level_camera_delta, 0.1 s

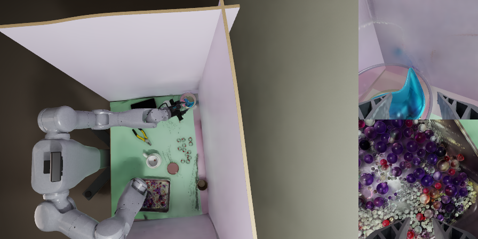R -247 1359 -247, -10 99 -14, -80 0 60, 18. L 35 1328 258, 74 54 39, 47 -1 -88, 38. Camera 1418, -1 99 13, 100 1 0

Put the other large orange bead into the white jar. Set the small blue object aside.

R493529494500500501500 L519514512501500500501
